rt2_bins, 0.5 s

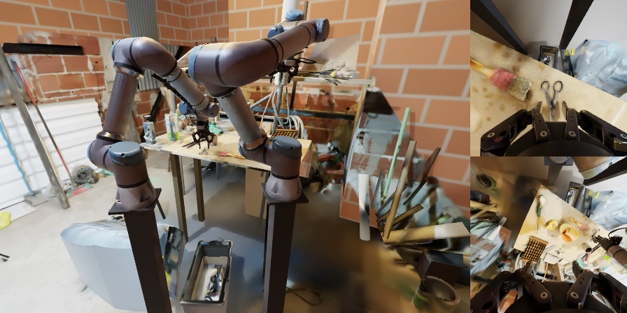R 376 -364 1341, 48 1 -88, 2 100 3, 87. L 537 48 943, 0 0 -100, 11 99 0, 48. Camera -806 -23 1443, 92 -9 -39, -10 -100 -1

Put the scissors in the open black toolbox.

0 128 128 128 128 128 128 1 128 128 124 128 128 128 115
